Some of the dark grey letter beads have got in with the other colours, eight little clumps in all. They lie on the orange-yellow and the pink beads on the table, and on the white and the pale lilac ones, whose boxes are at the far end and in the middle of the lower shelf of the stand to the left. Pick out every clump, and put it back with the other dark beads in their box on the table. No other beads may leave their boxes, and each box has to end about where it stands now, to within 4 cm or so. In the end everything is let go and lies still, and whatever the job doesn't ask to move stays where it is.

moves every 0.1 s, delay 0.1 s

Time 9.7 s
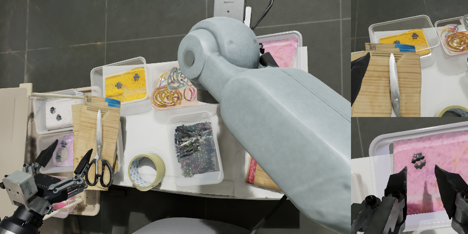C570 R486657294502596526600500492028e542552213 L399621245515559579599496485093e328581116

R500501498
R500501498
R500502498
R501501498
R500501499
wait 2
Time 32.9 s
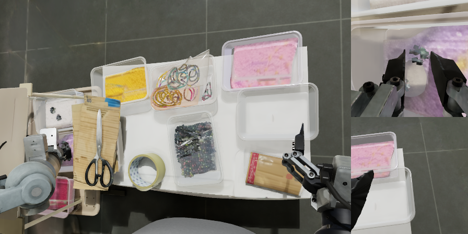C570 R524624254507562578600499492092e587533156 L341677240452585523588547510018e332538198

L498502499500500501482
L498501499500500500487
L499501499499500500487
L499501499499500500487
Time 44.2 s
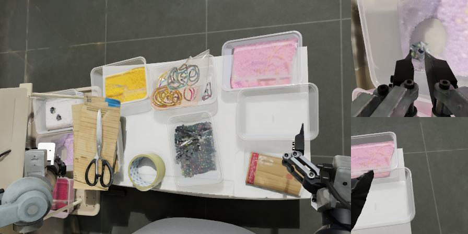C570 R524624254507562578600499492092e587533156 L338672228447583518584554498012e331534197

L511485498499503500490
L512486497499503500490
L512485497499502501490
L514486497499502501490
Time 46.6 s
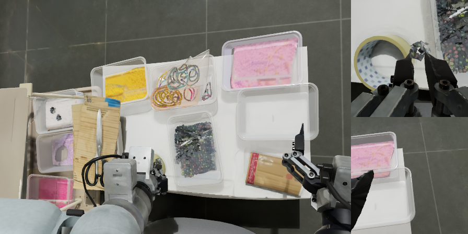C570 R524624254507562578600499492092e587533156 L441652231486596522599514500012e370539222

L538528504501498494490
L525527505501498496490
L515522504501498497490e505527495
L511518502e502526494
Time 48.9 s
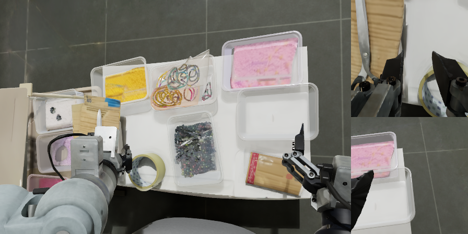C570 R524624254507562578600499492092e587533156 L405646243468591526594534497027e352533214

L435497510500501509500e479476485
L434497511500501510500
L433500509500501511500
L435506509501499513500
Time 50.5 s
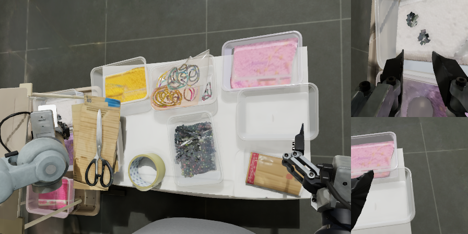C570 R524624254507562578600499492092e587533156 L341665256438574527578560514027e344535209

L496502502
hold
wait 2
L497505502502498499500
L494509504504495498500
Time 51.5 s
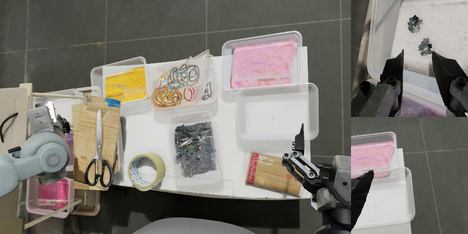C570 R524624254507562578600499492092e587533156 L337671259438574527578556528027e343540208

L496510503503496499500
L497509503503497499500
L498508503503497499500
L498507502502497499500
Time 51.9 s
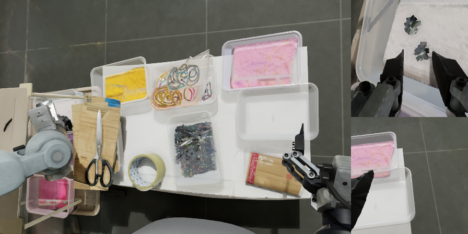C570 R524624254507562578600499492092e587533156 L336674260438573527577553534027e344544208

L499506502501498499488
L498505502500499500488
L498505500500500500476
L498503499500500500482
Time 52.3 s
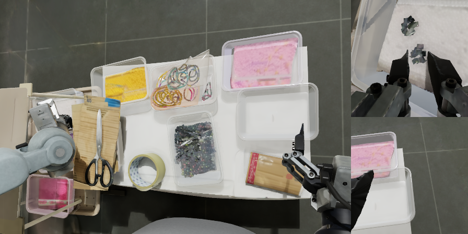C570 R524624254507562578600499492092e587533156 L335676261437573527577553536014e345545208

L499502499500500500487
L499502499500500500487
L499502499500500500487
L499502498
L499502498
L500501499
hold
L500501499
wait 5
L501496497497503500490
L503491496496505501490
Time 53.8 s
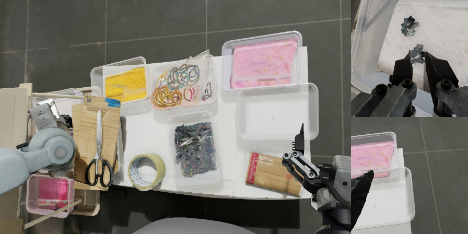C570 R524624254507562578600499492092e587533156 L335676261438574527577553535014e344544208

L505486496496506501490
L506483498496507501490
L506483497495507502490
L508484496495506502490
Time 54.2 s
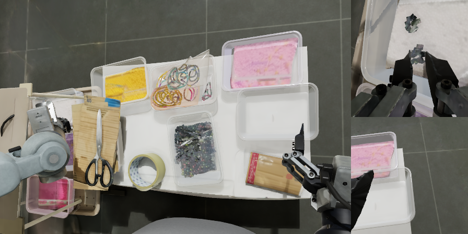C570 R524624254507562578600499492092e587533156 L337671259439574527579556524014e343540208

L510483497495506502490
L511483497496507503490
L513484497496507503490
L515485496496506503490
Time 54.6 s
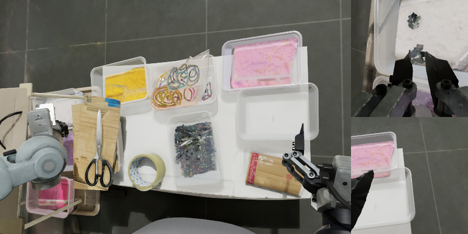C570 R524624254507562578600499492092e587533156 L341665256439574527579561512014e343535208

L517484498497505502490
L518485497497505501490
L519484498497505500490
L520483498498504500490
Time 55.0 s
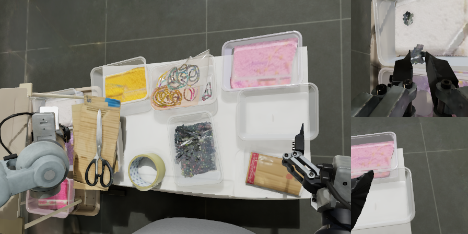C570 R524624254507562578600499492092e587533156 L347660255439574528578562504013e345531209

L528478498499504498490
L537474498499504495490
L551471498500503490490
L560471496500503487490e501477499
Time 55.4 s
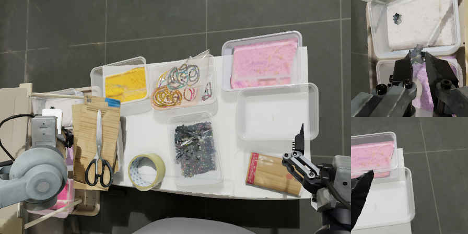C570 R524624254507562578600499492092e587533156 L361651253446579529583556500013e345526210

L566479495501502487490e508485504
L569487496502501487490
L569495494502500488490
L569498494502499489490
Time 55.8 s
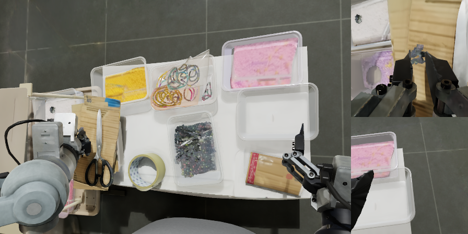C570 R524624254507562578600499492092e587533156 L388646250462587530592540500013e350523212

L569500493502500489490
L568500494502500489490
L568502492502499489490
L569502494502499489490
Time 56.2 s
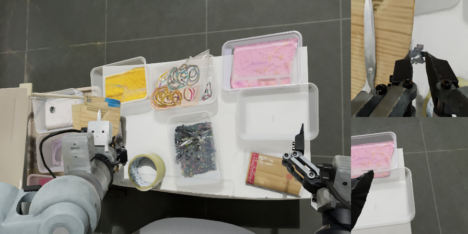C570 R524624254507562578600499492092e587533156 L416647245476592531597525502013e359529218

L567505494502498490490e527527511
L567507495502498490490e528532509
L561516494502498490490
L555522497502498490490
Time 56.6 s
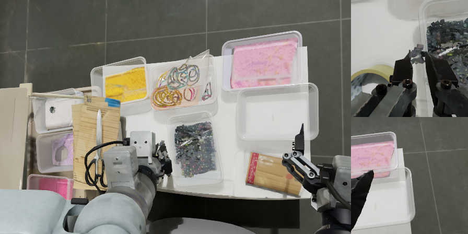C570 R524624254507562578600499492092e587533156 L444652242489594533599509505013e371540222

L539526498501498492490
L526526500502498494490e510531496
L516521502502499496490e504526495
L513517499500499496490
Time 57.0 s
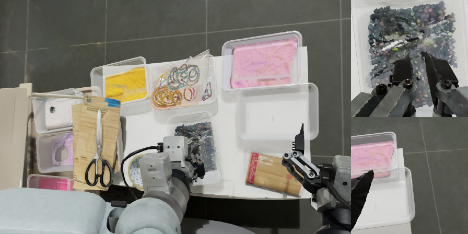C570 R524624254507562578600499492092e587533156 L456663240498594534600500506013e377551222

L508507503500499498515
L502501503501499500515
L501498503501500500513
L500498501500500500505
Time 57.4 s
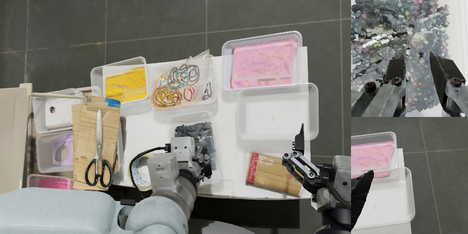C570 R524624254507562578600499492092e587533156 L458665240500594535600498507026e378554221

hold
hold
L500498501
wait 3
L492489501500501502500
L484478502500501504500
L471467505500501507500
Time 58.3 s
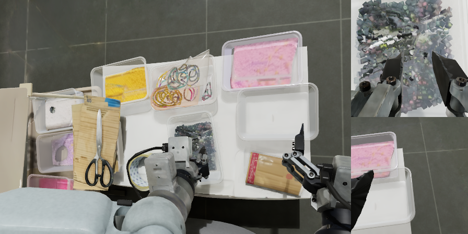C570 R524624254507562578600499492092e587533156 L454661241497594534600501507027e375550221

L462462505499502509500
L451469507499502510500
L443479508499502510500
L436489507498502511500
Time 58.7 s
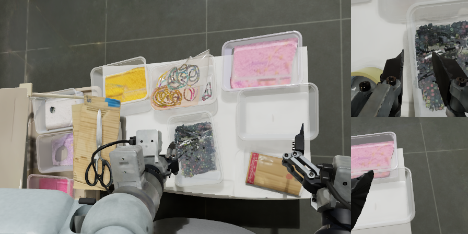C570 R524624254507562578600499492092e587533156 L435648244484593533599515504027e366539220

L435492507498502511500
L435494507499501511500
L435495508499501511500
L435496507499501511500
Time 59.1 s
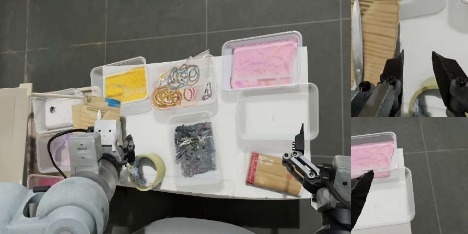C570 R524624254507562578600499492092e587533156 L408645248470590532595531501027e354531215

L434496507499500511500
L434499506499500513500e487482491
L434501506500499514500e493484494
L434505507500499515500
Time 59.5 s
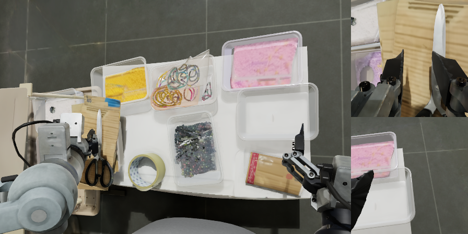C570 R524624254507562578600499492092e587533156 L381644252455584532588547501027e347526211

L433509506500498516500
L435519506501496516500
L438527505502495516500
L448529505504494511500e514518510
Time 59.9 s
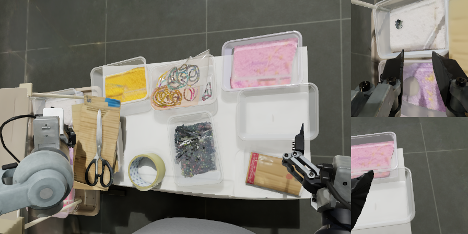C570 R524624254507562578600499492092e587533156 L356651255436571531575565505027e347529211

L457526506505494506500e511514507
L467519507505494503500
L475515506505494501500
L480513507505494499500
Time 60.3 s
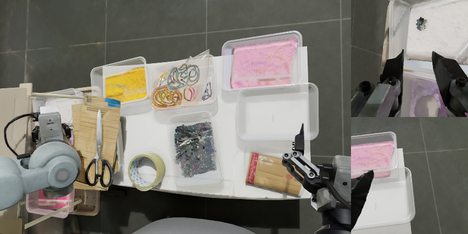C570 R524624254507562578600499492092e587533156 L342660257431566530571568516027e350535213

L481513506506494498500
L483512507507493498500e503506501
L485512507507492498500e505507503
L487511509507492499500
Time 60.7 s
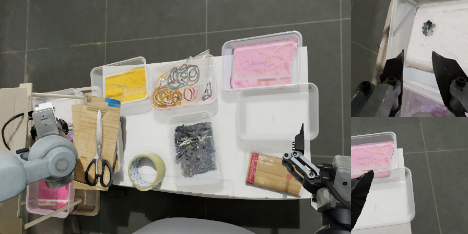C570 R524624254507562578600499492092e587533156 L336664260430565528571564529027e349538212

L488513508507491499500
L494508506504495499500
L498502503
hold
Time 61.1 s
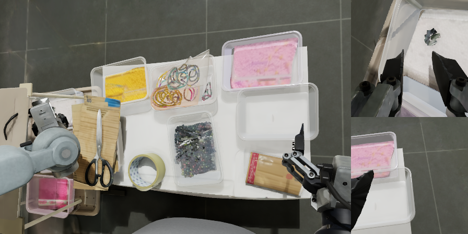C570 R524624254507562578600499492092e587533156 L333668261428565527569561538027e350542212

hold
L497505505504496499500
L495510508507491499500
L494512509507490499500
L494511510507490499500
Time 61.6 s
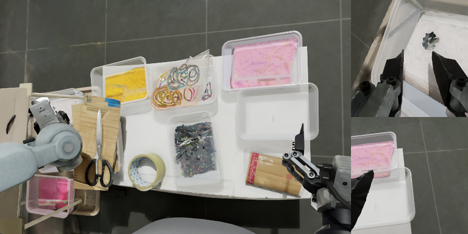C570 R524624254507562578600499492092e587533156 L331671263427564524566557549027e352546213

L494509509506491500500
L495509508505493500500
L496507507505494500500
L496506506504494500500
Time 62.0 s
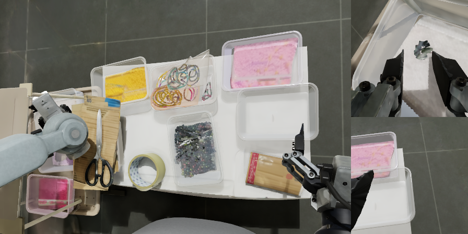C570 R524624254507562578600499492092e587533156 L329674266425563521560552560027e354551213

L497505505502497499488
L497506503501499499488
L497505499500500500476
L497504498500500500482
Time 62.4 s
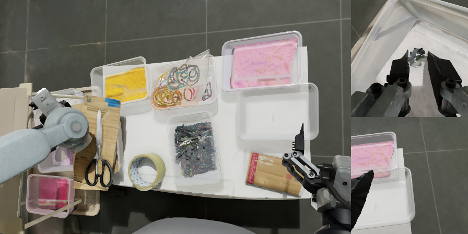C570 R524624254507562578600499492092e587533156 L329675268425563520559551563013e355553213

L498503499500500500487
L498503499500500500487
L498503499500500500487
L498503499
L499503499
L499503498
L499503498
L499503498
L499503498
L499503498
L499503498
L499502498
L499502498
L501499495497504500490
L503495492494508501490
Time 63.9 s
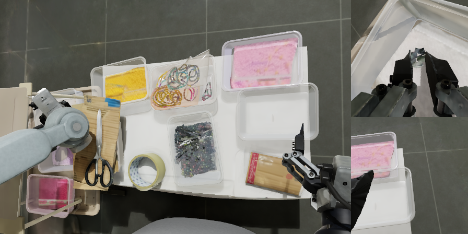C570 R524624254507562578600499492092e587533156 L328675267425563521560551562013e355552213

L506491490493509501490
L508489492494509501490
L507488492494510501490
L507488491493510501490
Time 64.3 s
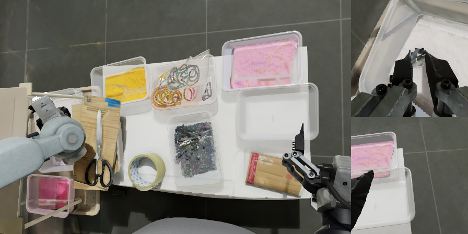C570 R524624254507562578600499492092e587533156 L331672264427564525566557548013e352547213

L508488491493510501490
L510487491493510501490
L511487491493510502490
L512486492493510502490e504480505
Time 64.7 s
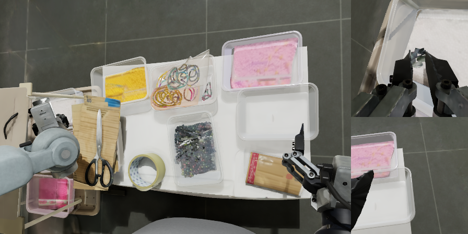C570 R524624254507562578600499492092e587533156 L334667261430565528571562533013e350540213

L514487492493509501490e506480506
L517487494493509501490
L519488494494508501490
L519488495495507501490
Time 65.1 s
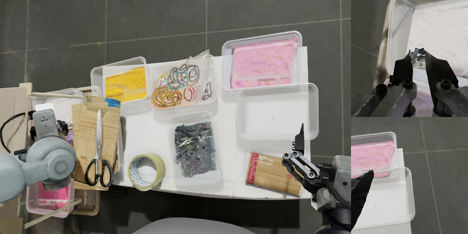C570 R524624254507562578600499492092e587533156 L340662258432567530573566518013e352533214

L524485496495507500490
L529481496494507499490
L542476495495507494490e505471502
L553471496497507490490e501467498
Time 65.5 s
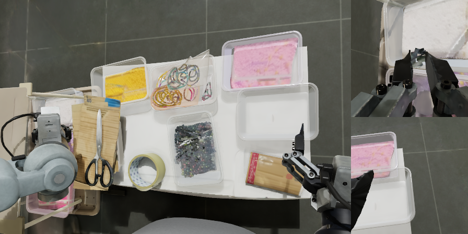C570 R524624254507562578600499492092e587533156 L351655255437571531576565506013e353525215

L561474497498506486490
L565480496499504483490
L565487495500502485490
L566493495501500487490
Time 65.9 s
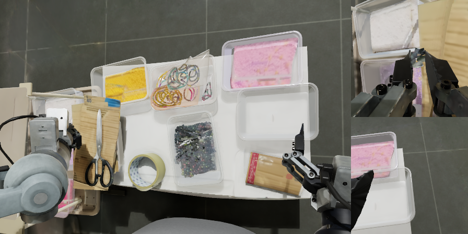C570 R524624254507562578600499492092e587533156 L377646253455583532588548501013e353518214

L568499495502500488490
L567501495502500489490e511520509
L566502493501499489490e512524509
L566503494501499489490
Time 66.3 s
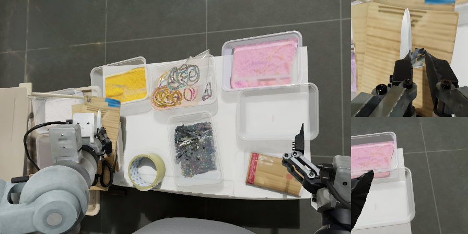C570 R524624254507562578600499492092e587533156 L404647250469589533595532503013e359522217

L566503496502499490490
L565503496502498490490
L565506495501498489490e521531508
L564509496502499489490e520537506
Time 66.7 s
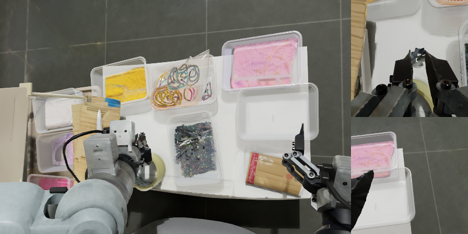C570 R524624254507562578600499492092e587533156 L431648247482592534598517505013e369531222

L557518495501498490490
L552525496501498491490
L536528500501498492490
L524527500501499494490e507534495
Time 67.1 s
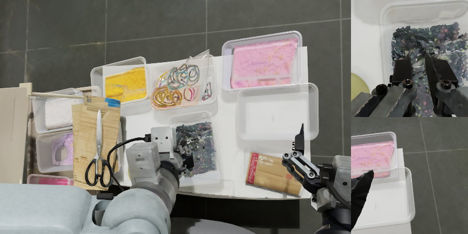C570 R524624254507562578600499492092e587533156 L452658245495594535600503507013e376545223

L514521502501498496490e502530494
L512518499500498497490
L508509502501499498515
L503503501501500500516
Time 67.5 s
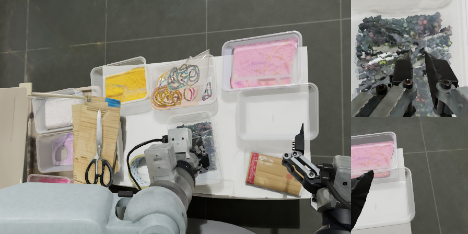C570 R524624254507562578600499492092e587533156 L457665245498593535600498509014e378553221

L500500502500500500513
L500500501500500500505e498504498
hold
hold
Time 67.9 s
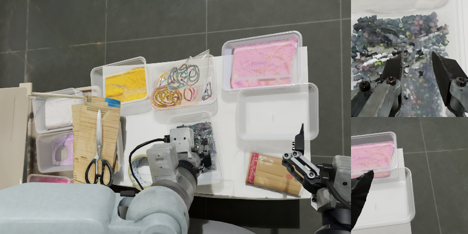C570 R524624254507562578600499492092e587533156 L457665245499593536600498509027e378554221

hold
hold
L499487498
L500475496
L503459492
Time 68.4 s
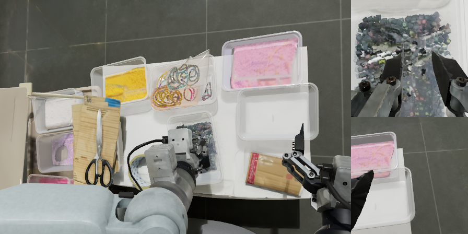C570 R524624254507562578600499492092e587533156 L457660244498593536600499509027e377551221

L503449488
L504449486500501499540
L504454484500501499540
L503464485500501500540
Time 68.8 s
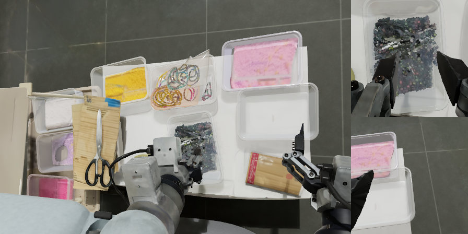C570 R524624254507562578600499492092e587533156 L457641239497594535600499510056e374543223

L503472487501501499536
L502486492501501499525
L501495497500501500514e501494501
hold
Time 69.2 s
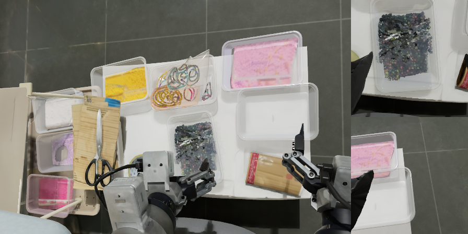C570 R524624254507562578600499492092e587533156 L457634236498593536600499509091e374539223

hold
hold
hold
hold
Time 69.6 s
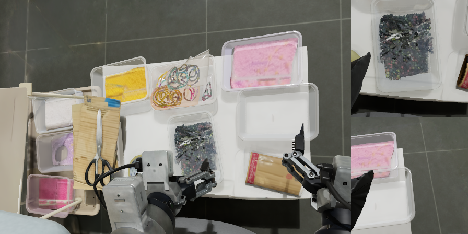C570 R524624254507562578600499492092e587533156 L457634236498593536600499509092e374538223

hold
hold
hold
hold
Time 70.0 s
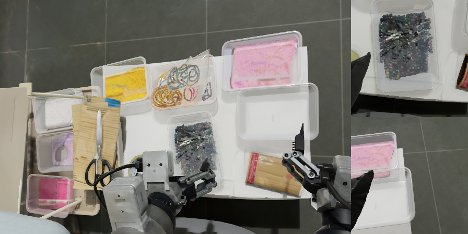C570 R524624254507562578600499492092e587533156 L457634236498593536600499509092e374538223

hold
hold
hold
hold
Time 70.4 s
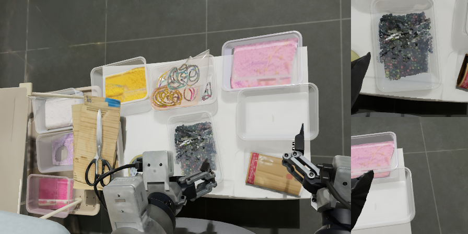C570 R524624254507562578600499492092e587533156 L457634236498593536600499509092e374538223

hold
hold
hold
hold
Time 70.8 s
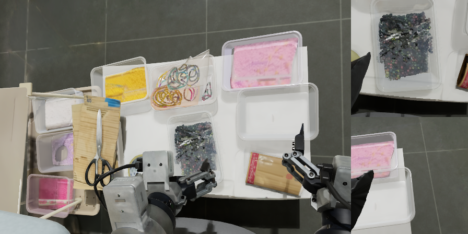C570 R524624254507562578600499492092e587533156 L457634236498593536600499509092e374538223

done
